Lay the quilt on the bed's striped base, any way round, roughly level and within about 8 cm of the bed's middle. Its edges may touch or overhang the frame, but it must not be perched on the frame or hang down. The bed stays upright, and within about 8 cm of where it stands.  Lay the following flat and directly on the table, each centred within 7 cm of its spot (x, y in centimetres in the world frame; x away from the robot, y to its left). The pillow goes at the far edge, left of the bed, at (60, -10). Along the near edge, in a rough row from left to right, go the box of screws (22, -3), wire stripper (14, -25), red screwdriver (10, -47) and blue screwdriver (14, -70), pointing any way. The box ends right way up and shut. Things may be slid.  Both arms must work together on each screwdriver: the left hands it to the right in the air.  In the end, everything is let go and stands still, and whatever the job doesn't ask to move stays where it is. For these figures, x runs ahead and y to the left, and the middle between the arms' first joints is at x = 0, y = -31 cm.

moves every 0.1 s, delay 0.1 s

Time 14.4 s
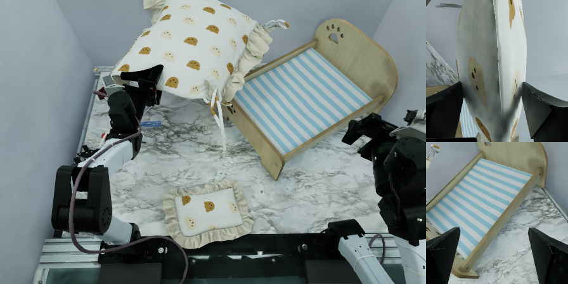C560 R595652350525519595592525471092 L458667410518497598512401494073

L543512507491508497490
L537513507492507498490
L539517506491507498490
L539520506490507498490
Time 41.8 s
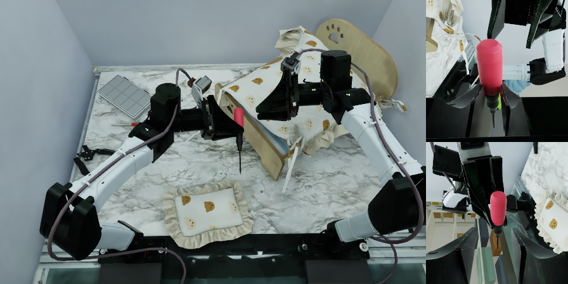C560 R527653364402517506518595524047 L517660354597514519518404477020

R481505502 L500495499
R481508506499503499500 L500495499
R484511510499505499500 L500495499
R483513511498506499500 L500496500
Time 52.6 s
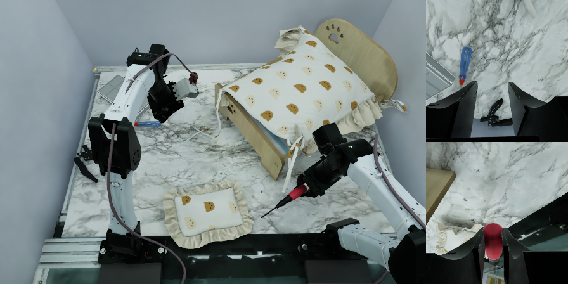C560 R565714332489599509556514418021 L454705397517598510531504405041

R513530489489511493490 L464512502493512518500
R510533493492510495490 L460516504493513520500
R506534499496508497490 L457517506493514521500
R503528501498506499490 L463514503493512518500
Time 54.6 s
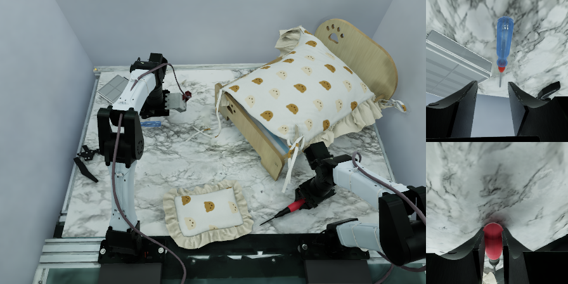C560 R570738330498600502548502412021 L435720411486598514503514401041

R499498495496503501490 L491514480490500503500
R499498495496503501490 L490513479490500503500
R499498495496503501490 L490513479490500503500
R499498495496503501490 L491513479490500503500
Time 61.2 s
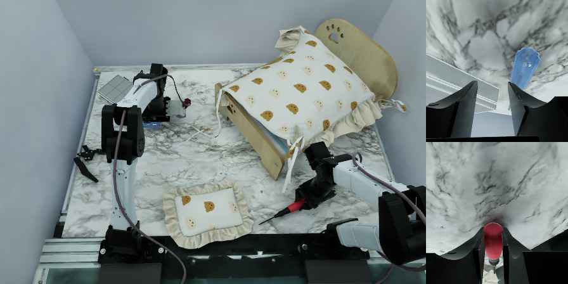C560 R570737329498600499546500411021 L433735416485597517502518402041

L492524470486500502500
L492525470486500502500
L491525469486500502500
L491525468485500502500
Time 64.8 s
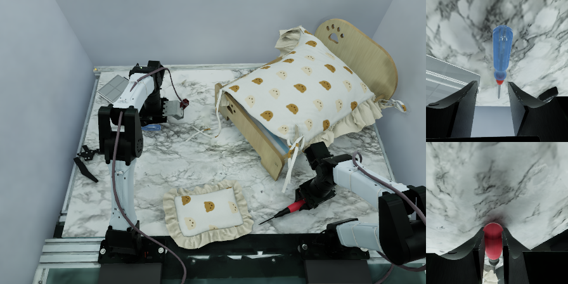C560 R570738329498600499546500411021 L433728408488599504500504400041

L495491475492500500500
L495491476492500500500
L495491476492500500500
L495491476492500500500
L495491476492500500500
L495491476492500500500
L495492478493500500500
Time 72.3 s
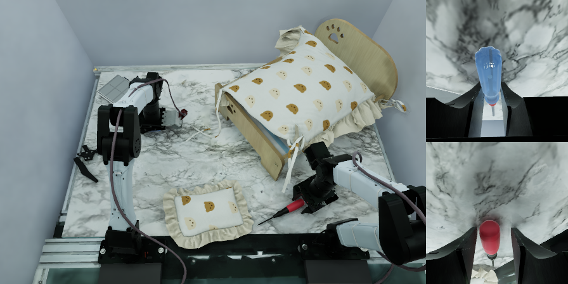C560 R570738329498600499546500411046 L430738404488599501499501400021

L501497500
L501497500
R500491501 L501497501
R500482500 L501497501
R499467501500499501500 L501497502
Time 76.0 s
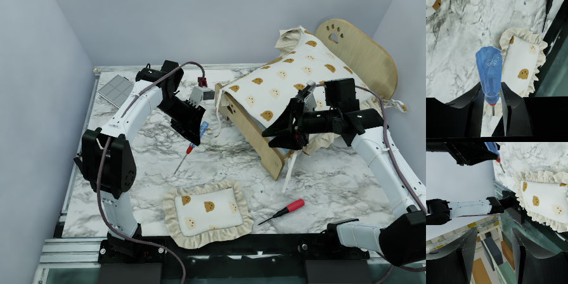C560 R533667356411542520541591493046 L489694365566574489549446431021

R484457521523482519500 L547454482485487474490
R488465515520485515500 L537462488488490478490
R490469512518487513500 L535462488487491478490
R491472510517488511500 L534459487486492478490
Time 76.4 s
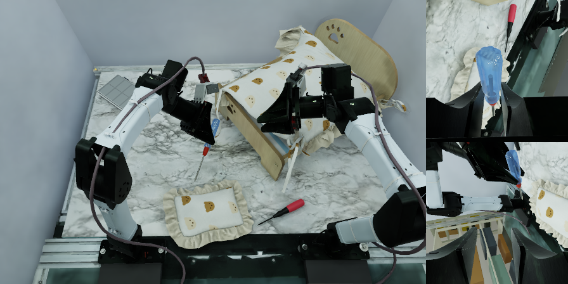C560 R529660361405529514530595507046 L499685361578562490547432443021

R493476508514490509500 L529464489489494481490
R494479507513492508500 L530457488489495479490
R496482505511493507500 L529456489489496479490
R496484504510494506500 L525461490490497480490
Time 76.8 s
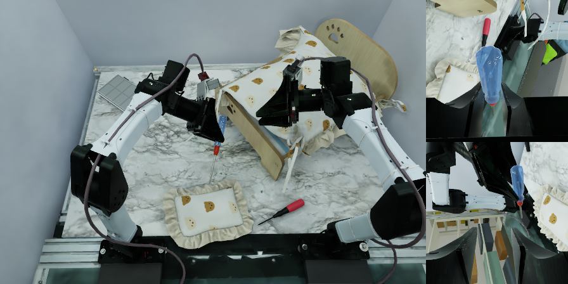C560 R528657363403522510523596516046 L505677358586550491541420456021

R497487504508495505500 L524462491491498481490
R497488504507496504500 L521465492492498483490
R498489503506496503500 L519467493493499484490
R498489503506496503500 L516471493496500486490
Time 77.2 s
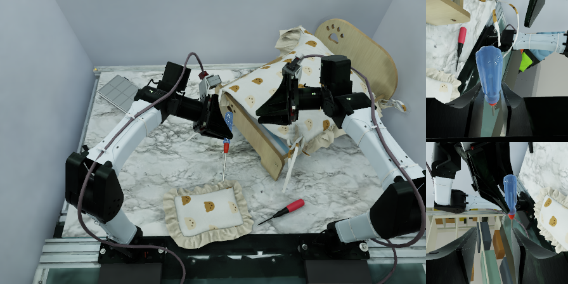C560 R527656363402520509521596519046 L511670356592538492533411468021

R498490503506497503500 L513473494497500487490
R499491502505497503500 L511476494498501489490
R499491502505497503500 L510478494499501490490
R499492502505497503500 L510479493500502490490
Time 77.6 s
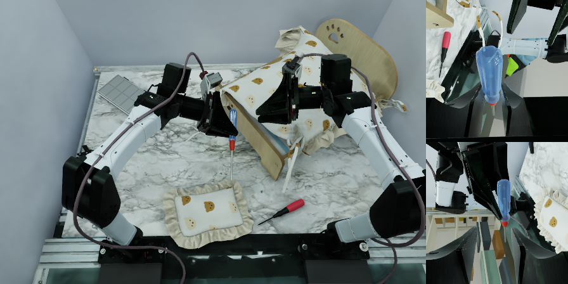C560 R527655364402519509521596519046 L514665355595530493528407474021

R498492502505497503500 L508482493500502491490
R498492502505497503500 L508482493501502491490
R498492501505497503500 L507482493501502491490
R499492501505497502500 L506484493502502492490
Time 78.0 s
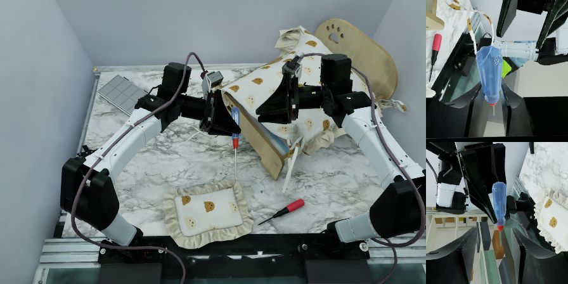C560 R527655364402519509520596520046 L516663355596526494524405478021

R499493501504497502500 L505486493503503493490
R499492501504497502500 L504488494504503494490
R499492501504497502500 L503490495504503495490
R499493501504497502500 L502491494504503495490
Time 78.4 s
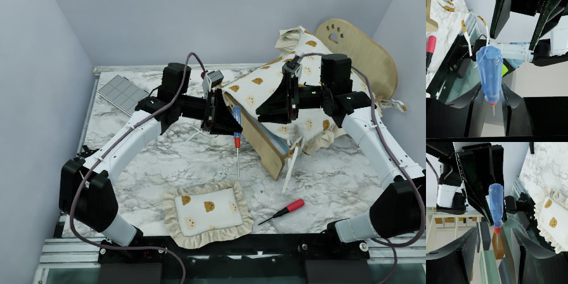C560 R527655364402519509520596520046 L517661355597524494522405479021

R499492501504497502500 L502492494504503496490
R499493501504497502500 L502492494504503496490
R499492501505497502500 L502492494504503496490
R499492501504497502500 L502492494504503496490
R499493501504497502500 L502492494504503496490
R499492501505497502500 L502492494504503496490
R499492501505497502500 L502492494504503496490
R499492501505497502500 L502492495504503496490
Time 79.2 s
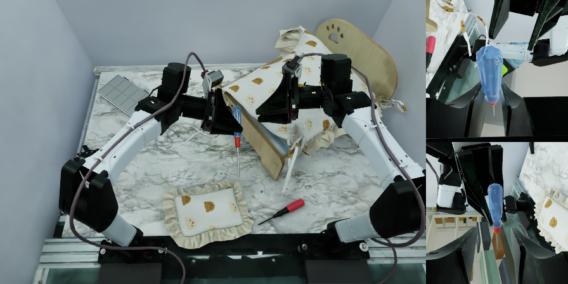C560 R527655364402519509520596520046 L517661355597523494521405479021

R499492501505497502500 L502494496503502497490
R499492501505497502500 L501497499502501498490
R499493501504497502500
R499496501503498502500
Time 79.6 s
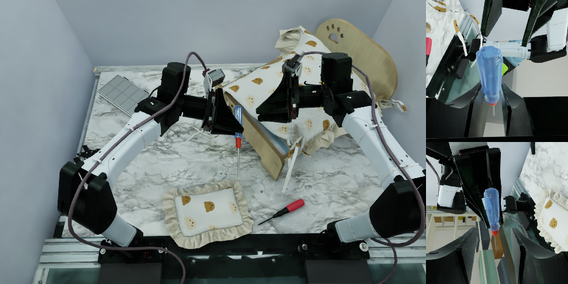C560 R527654364402518508520596522046 L517659353598521492518405476021

hold
hold
hold
hold
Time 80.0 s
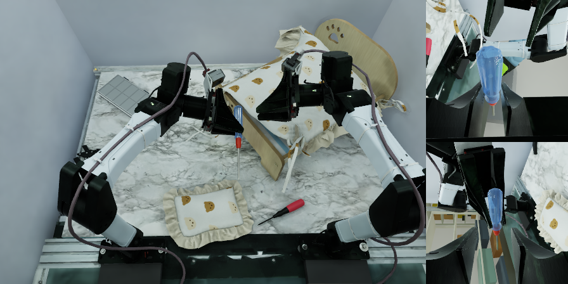C560 R527653364402517507518595524046 L517659353598520492518405475021

hold
R500502501
R500503500
R500503500
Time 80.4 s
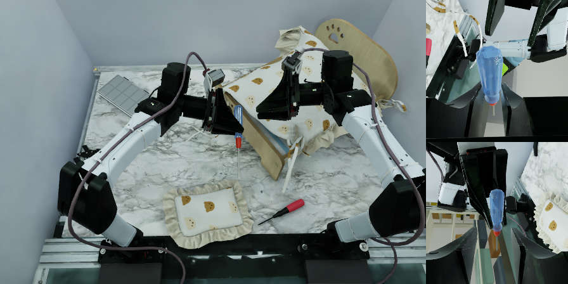C560 R527652364402516507517595526046 L517659353598520492518405475021

R500503500
R500504500
R490505501
R480507501
R481508502
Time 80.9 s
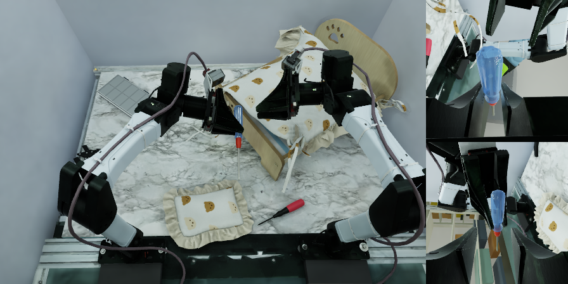C560 R526652364401515507517595527046 L517659353598520492518405475021

R480510504497502498500
R483509508498504498500
R483509509498504498500
R483509508498504498500
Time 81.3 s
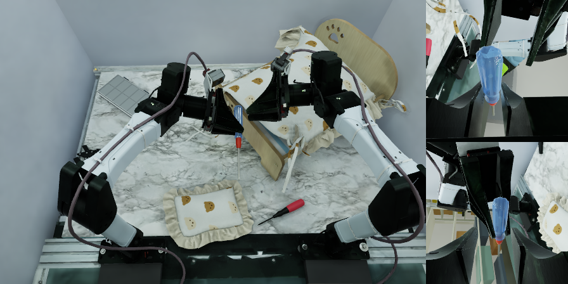C560 R520653363401515504515595526046 L517659353598520492518405475021

R485509508498504498500
R491508508498505498500
R492507507499505498500
R492507507499505498500
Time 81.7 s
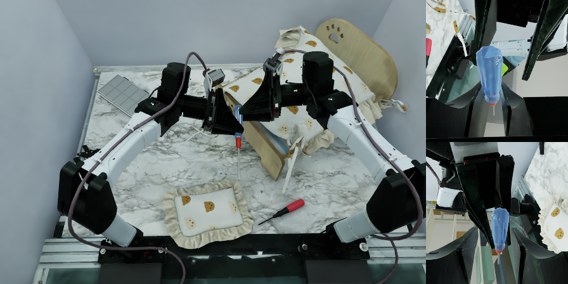C560 R516653364401515503516595526046 L517659353598520492518405475021

R490508506499504498500
R489509506498504498500
R492509507498504498500
R495508507498504498500
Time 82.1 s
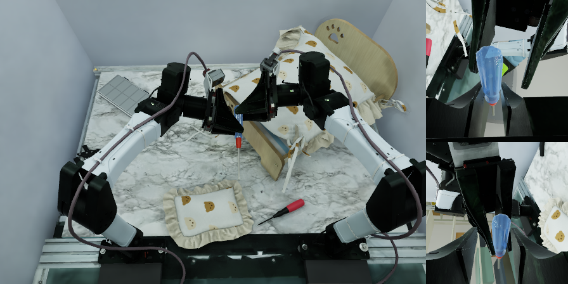C560 R513654364401515503516595526046 L517659353598520492518405475021

R498507506498504499500
R498506506499504499500
R499506505499504499500
R499506505499504498500
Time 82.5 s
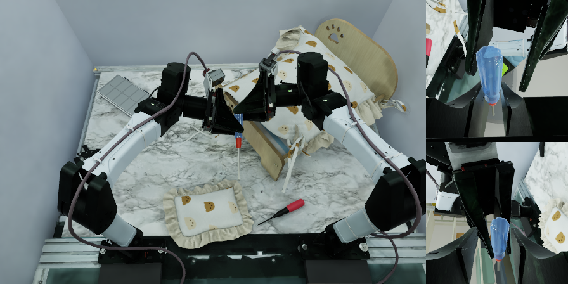C560 R513654364401515504515595526046 L517659353598520492518405475021

R499506504499504498500
R499506504498504498500
R499506504498504498500
R499506504498503498500
R499506504499503498500
R499506504499503498500
R499506504499503498500
R499506504499503498500
R499506504499503498500
R499506503499503498500
R499505502498502498500
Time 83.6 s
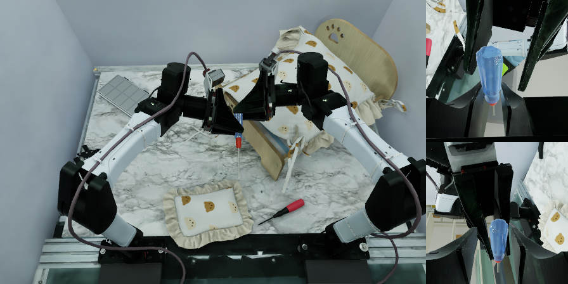C560 R513654365401515505516595526046 L517659353598520492518405475021

R500505501
R500504500
R500504500
R500503500
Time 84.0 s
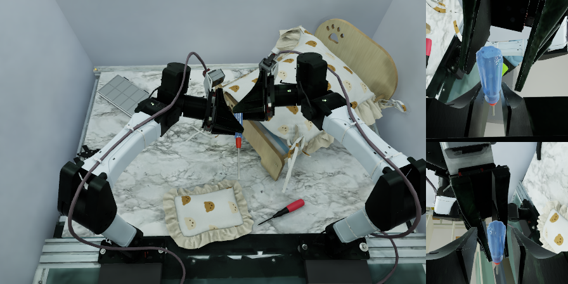C560 R512655365402516506517595525046 L517659353598520492518405475021

R500503500
R500502500
R500502499
R500502499
hold
R500502499499501500460
R501502499499501500460
R501502499499500500465
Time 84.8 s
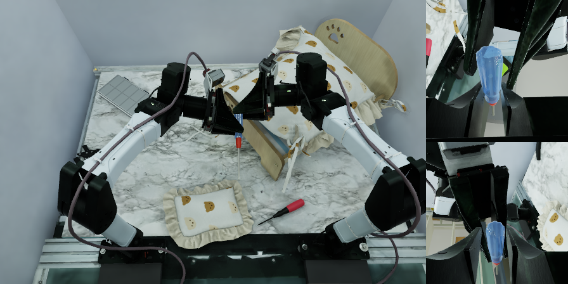C560 R512655365402517507518595524027 L517659353598520492518405475021

R501499499500500500481
R501499499500500500481
R501499499500500500481
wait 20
L500500501500500500540
L500500501500500500540
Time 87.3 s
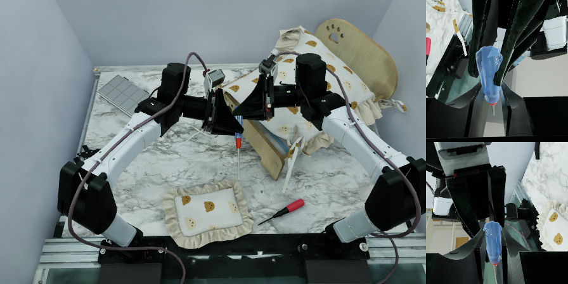C560 R512656365402517507518595524019 L517659353598520492518405476022

L500499501500500500540
R499497500 L500499500500500500535
R499497501 L500499500500500500531
R499497501 L500499500500500499521
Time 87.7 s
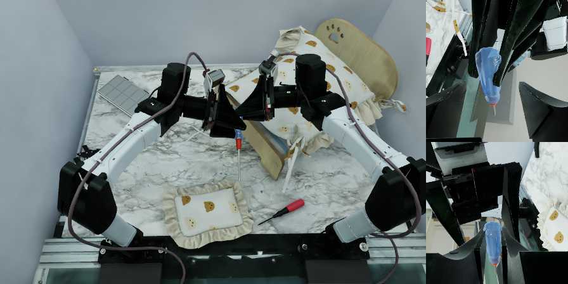C560 R513656365402518507519596522019 L517659353598520492518405476080

R500497501
R500497501
R500497501
R499498501
R499498501 L492498500
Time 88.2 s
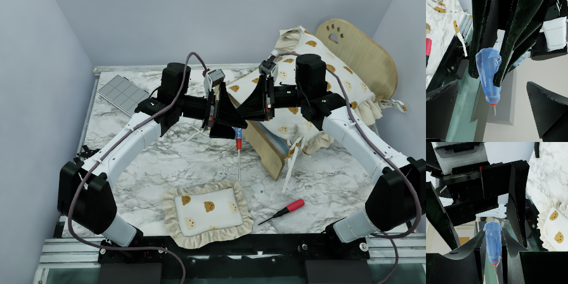C560 R513656365402518507519596523019 L517659353598520493518405475091

R499498501 L483497501
R508496501 L470497497499500503500
R517495500 L457497493499499505500
R530500497500503497490 L465500481499497510500
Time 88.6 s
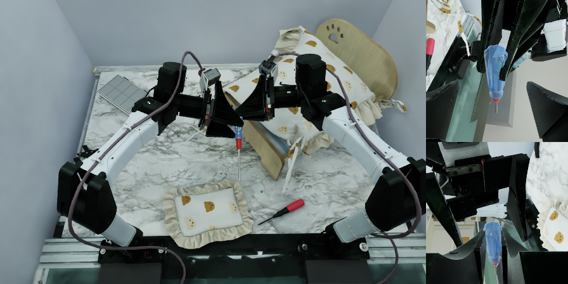C560 R513656365402518507519595523019 L513660355597522495520405478091

R541506494497506493490 L479501470501496514500
R536509493496506492490 L491501469501497513500
R536517490493507488490 L500509470501495516500
R536523489491509486490 L504517473499492518500
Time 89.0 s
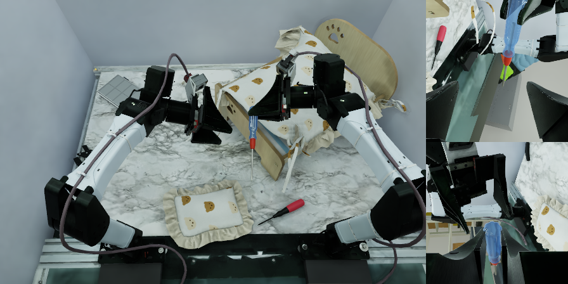C560 R523655364403522513525594523019 L507660350595532499531407479091

R532523493491509486490 L505519479498492517500
R536523494491511485490 L504523477497490519500
R538524492491512483490 L502525478496488521500
R533520494492510485490 L501524482496489519500
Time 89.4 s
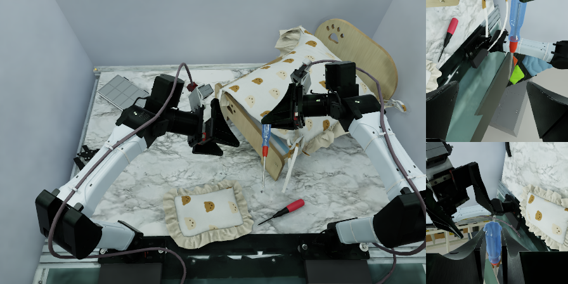C560 R533662361408535519538592512019 L509664342589545505545413480091

R535520494492511484490 L500525479496489519500
R537521494492510484490 L497527482497487520500
R535519495493510485490 L496526483497488519500
R538521495493510484490 L495526480497488519500
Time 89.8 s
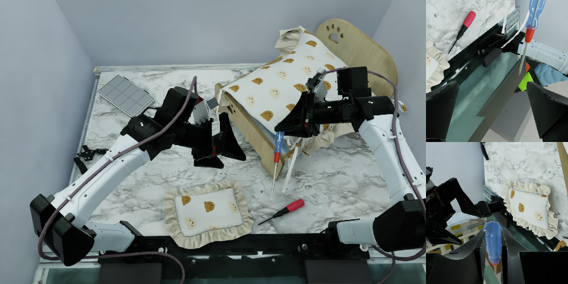C560 R543668360417550526552586501019 L512669335580560510560422485091

R539522494492509484490 L493526482498487520500
R538521495492509485490 L492526483498488519500
R540523495491509484490 L490526482498488520500
R541524495491508484490 L488527483498487520500
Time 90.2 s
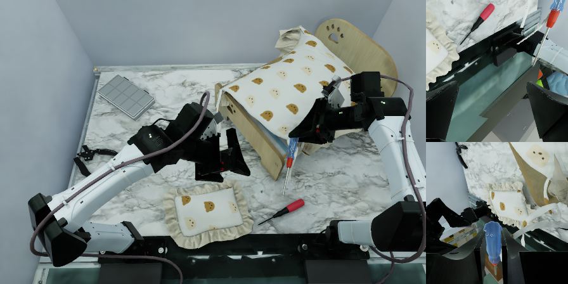C560 R554674358428563530563577489019 L512675328568572515573432490091

R541525495491508484490 L486527482499487520500
R543527495490508484490 L485528481499488520500
R543529495489507484490 L484528481500487520500
R544531494487507485490 L483529482500487521500
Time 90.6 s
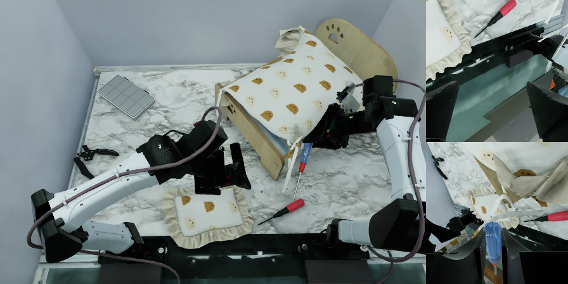C560 R566680357441574532572566480019 L512681322555581519583444496091

R545534494486507485490 L483529481501487521500
R545536493485507485490 L482531482501487522500
R545537491485507485490 L482532483502487522500
R533530491486505489490 L483526489502489518500
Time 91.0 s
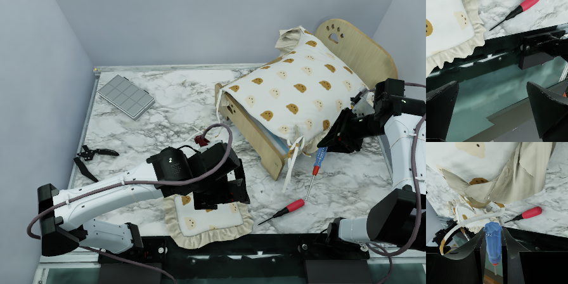C560 R578687357455584531579554469019 L510687314542588522590457502091

R534531490486504489490 L481525489503488518500
R535531490486504489490 L480525488504488518500
R542535489485505488490 L479528483504488521500
R535530490486505490490 L481525486503490518500
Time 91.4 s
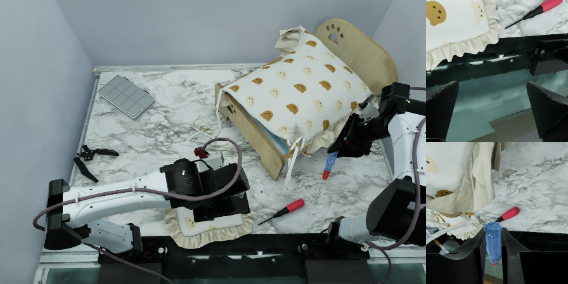C560 R588694355466591526582542462019 L509692308529592526594468508091

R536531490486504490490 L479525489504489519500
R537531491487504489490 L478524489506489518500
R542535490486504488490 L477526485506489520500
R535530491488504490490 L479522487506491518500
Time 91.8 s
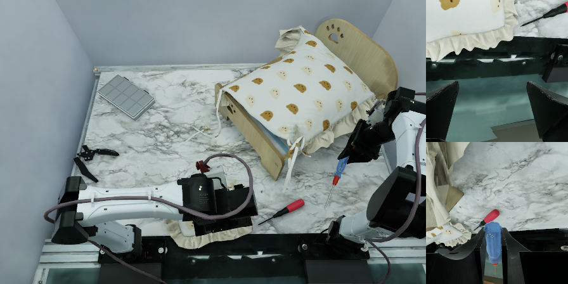C560 R598701353476595518584530454019 L507698302516594528597479514091

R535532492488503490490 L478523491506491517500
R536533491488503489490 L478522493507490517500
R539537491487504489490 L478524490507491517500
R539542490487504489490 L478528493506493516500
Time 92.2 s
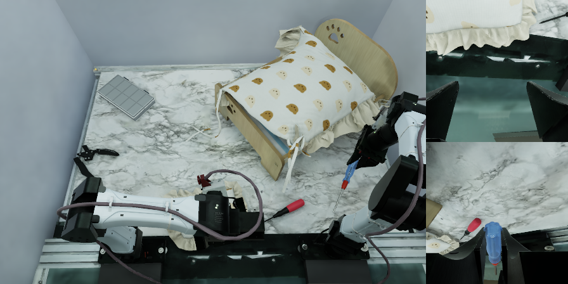C560 R608710352487599510585516449019 L506705295503595531597490520091

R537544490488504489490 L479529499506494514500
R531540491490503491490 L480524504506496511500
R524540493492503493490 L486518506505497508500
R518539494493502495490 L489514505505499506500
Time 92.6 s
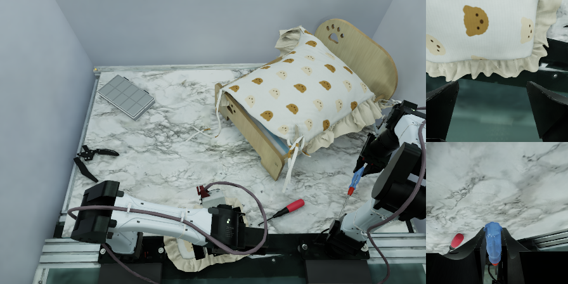C560 R617720351495600503584506446019 L503713293495595532597497525091

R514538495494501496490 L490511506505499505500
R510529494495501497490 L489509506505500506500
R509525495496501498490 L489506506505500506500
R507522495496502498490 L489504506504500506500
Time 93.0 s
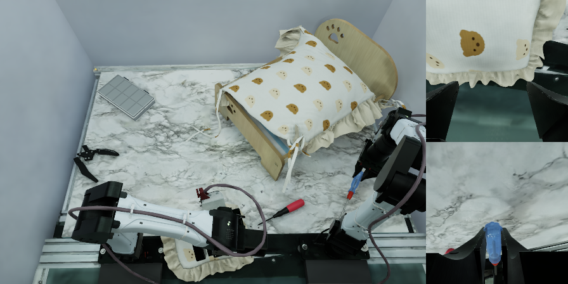C560 R618728351497600502584503446019 L503714293495595532597496525091

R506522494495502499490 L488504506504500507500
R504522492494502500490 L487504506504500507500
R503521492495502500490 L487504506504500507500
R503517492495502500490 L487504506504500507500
